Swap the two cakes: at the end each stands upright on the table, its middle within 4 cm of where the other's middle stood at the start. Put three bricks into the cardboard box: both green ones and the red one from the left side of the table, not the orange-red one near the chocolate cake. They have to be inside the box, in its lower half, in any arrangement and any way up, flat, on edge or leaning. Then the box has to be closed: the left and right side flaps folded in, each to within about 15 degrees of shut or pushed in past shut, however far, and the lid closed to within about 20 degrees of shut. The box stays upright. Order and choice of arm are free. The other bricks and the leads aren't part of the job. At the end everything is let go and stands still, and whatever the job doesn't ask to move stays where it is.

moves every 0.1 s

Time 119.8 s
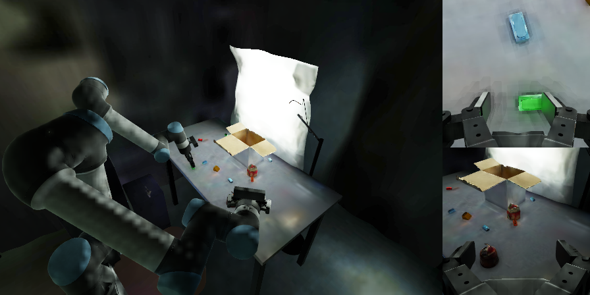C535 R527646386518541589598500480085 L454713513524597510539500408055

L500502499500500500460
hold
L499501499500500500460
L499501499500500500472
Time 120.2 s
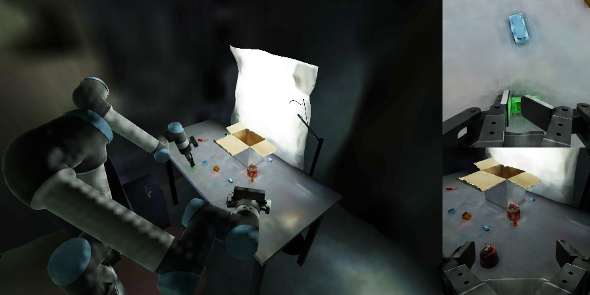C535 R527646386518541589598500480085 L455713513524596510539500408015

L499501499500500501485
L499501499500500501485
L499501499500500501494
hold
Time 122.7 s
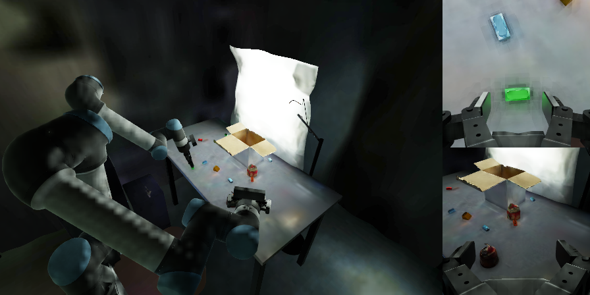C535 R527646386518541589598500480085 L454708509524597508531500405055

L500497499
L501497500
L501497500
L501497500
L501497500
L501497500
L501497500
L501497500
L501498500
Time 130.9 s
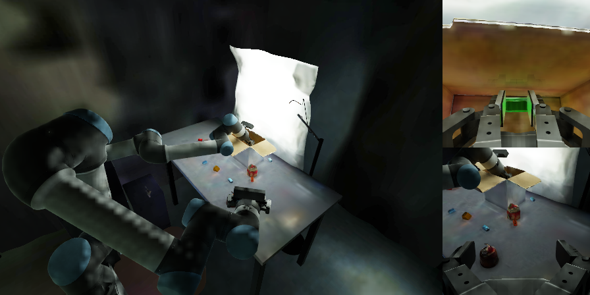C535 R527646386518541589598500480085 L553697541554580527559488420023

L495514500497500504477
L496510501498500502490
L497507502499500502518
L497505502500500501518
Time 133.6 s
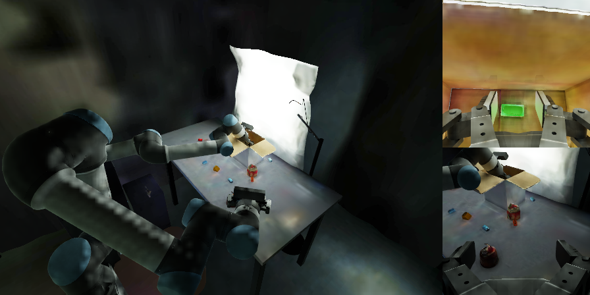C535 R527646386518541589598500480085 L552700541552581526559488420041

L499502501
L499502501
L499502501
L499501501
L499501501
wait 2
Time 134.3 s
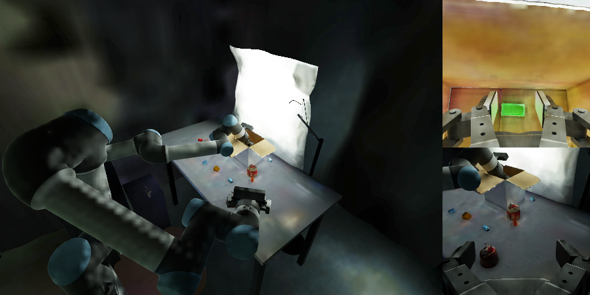C535 R527646386518541589598500480085 L551700541552582526559488420041

hold
hold
hold
hold
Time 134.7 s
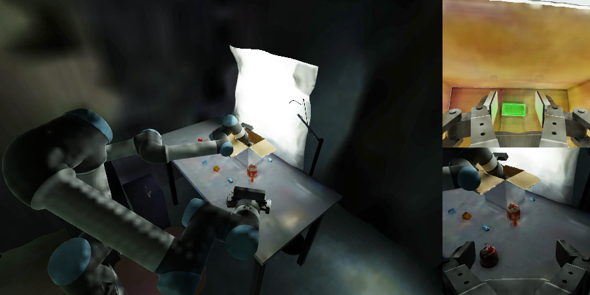C535 R527646386518541589598500480085 L551700541552582526559488420041

hold
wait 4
L501498501
L502496501501499499500
L503490502502499498500
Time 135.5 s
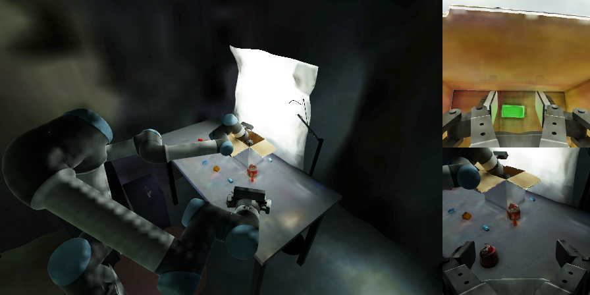C535 R527646386518541589598500480085 L552699541552581526559488420041

L504486504503499496500
L503479503503499496500
L502472502503499496500
L492461496502499497500
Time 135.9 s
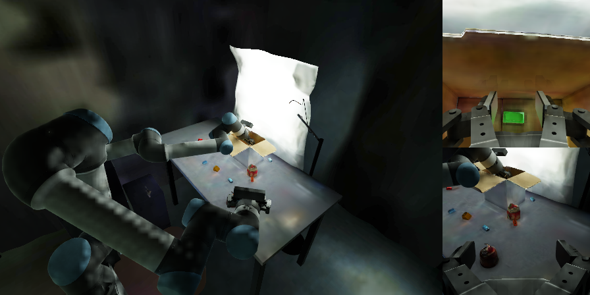C535 R527646386518541589598500480085 L552694543554579528559488420041

L482452491
L469442483
L459435478
L448435474500503501500
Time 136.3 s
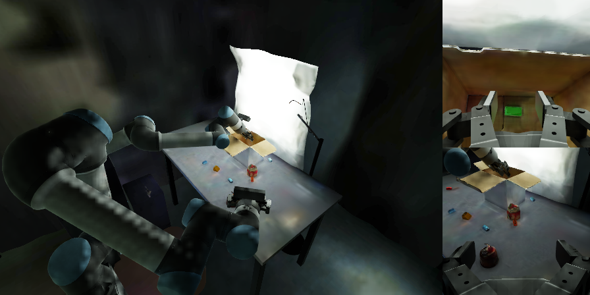C535 R527646386518541589598500480085 L547683541555578529559488420041

L439436471500505503500
L427443471500510506500
L418449471501514508500
L413462481501517510500
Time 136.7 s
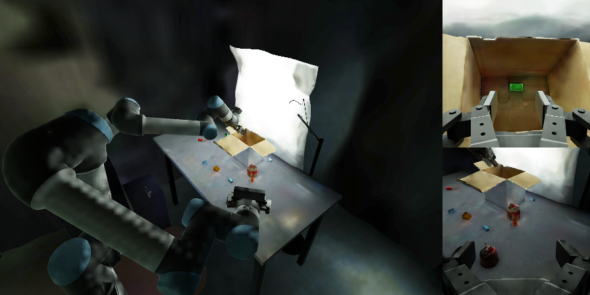C535 R527646386518541589598500480085 L532668534554580526555490417041

L409473492501519511500
L409490513500520512500
L411505530500521513500
L415519546500522513500
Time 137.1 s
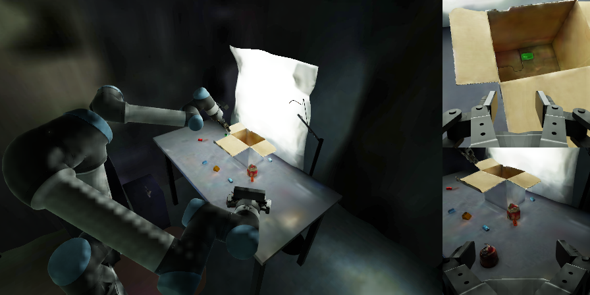C535 R527646386518541589598500480085 L508662535550585517540495408041

L419529557500522513500
L424537564500522513500
L429543569500522513500
L434549573500521513500
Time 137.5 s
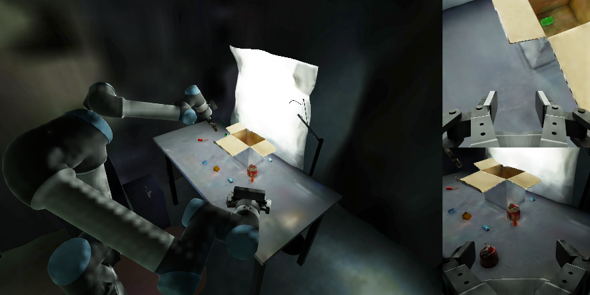C535 R527646386518541589598500480085 L490669550543590509523499403041

L438555575500521514500
L442558577500521514500
L443559578499521514500
L444560579499522514500
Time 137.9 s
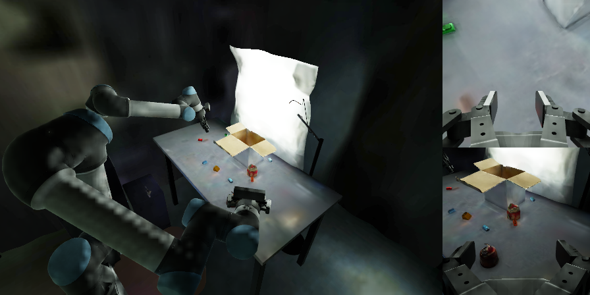C535 R527646386518541589598500480085 L475682569533594503505501400041

L444560579499522514500
L453563569499519512500
L462565559499516510500
L476560540499511507500
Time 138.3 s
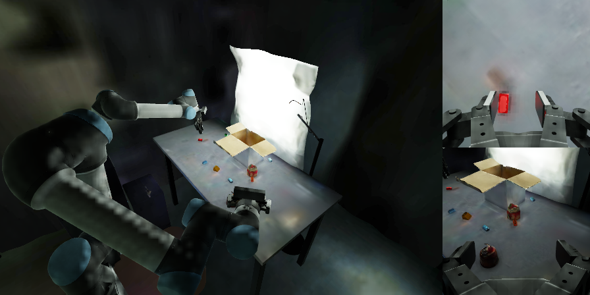C535 R527646386518541589598500480085 L464695586524597498489501401041

L488554524500507504500
L495539513500504503500
L498527506
L500517503
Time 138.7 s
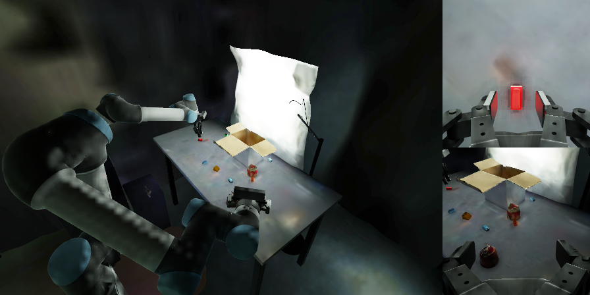C535 R527646386518541589598500480085 L462705590521598497484500401041

L500511502
L500508501
L500506501
L500506501
L500505501
L500505501
L500505501
L500505501
L500505501
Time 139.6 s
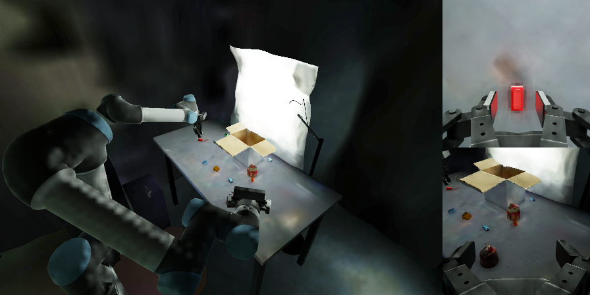C535 R527646386518541589598500480085 L462706590521598497484500401041

L500505500
L500504500
L500503500
hold
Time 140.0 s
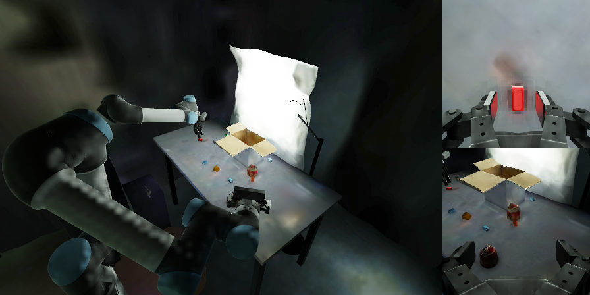C535 R527646386518541589598500480085 L462707590520598497484500401041

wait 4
L502505499
L503511498500501500500
L504516497
L505521497
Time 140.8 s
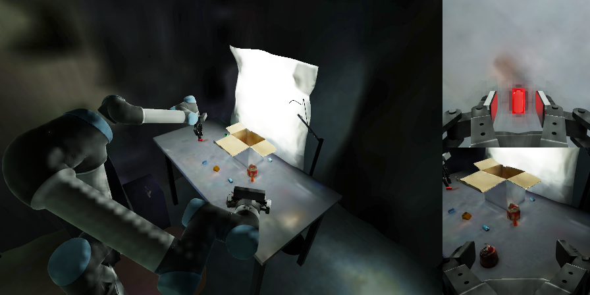C535 R527646386518541589598500480085 L462709591521598497484500401041

L505520496
L504518496
L503513496
L502509497
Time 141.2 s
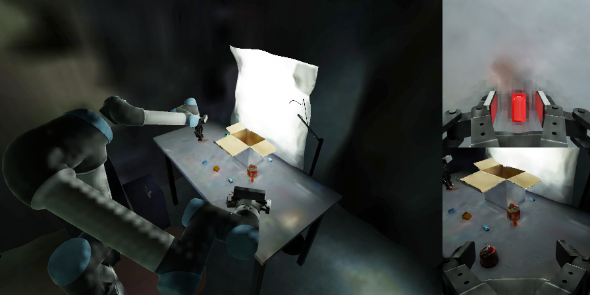C535 R527646386518541589598500480085 L463713590521598497483501401041

L501506497499501500460
L500504497499501500460
L500503497499501500460
L500502498
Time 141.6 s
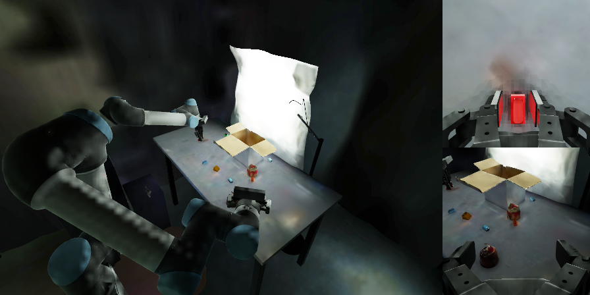C535 R527646386518541589598500480085 L463713590521598497483500402023

L500502498500500500470
L500502498500500500485
L500501498500500500485
L500501498500500500485
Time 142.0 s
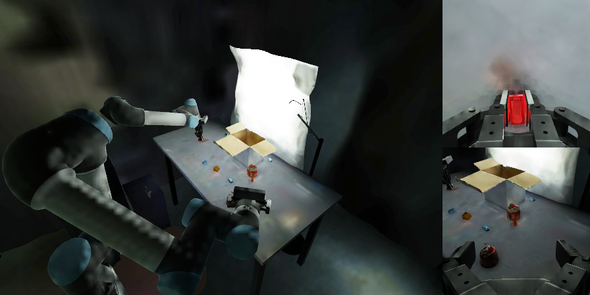C535 R527646386518541589598500480085 L463713590521598497483500402015

L499501498
L499501498
L499501498
L499501498
L499501498
L499501498
L499501498
L499501498
L499501498
L499501498
L499501498
L499501498
L499501498
L499501498
L499501498
L499501498
L499501498
L499494498
L498487498
L501470494499498500490
L505452491499497499490
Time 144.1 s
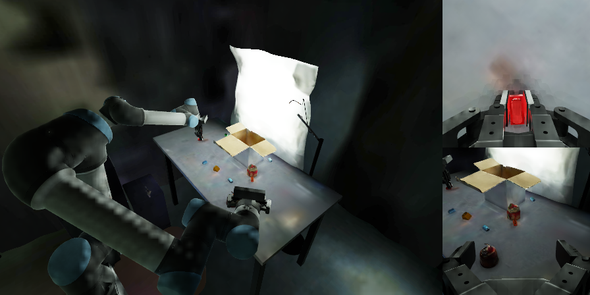C535 R527646386518541589598500480085 L463711590521598496483500401015

L516434480500492496490
L527421470500488493490
L536412462500484490490
L541408455500481488490
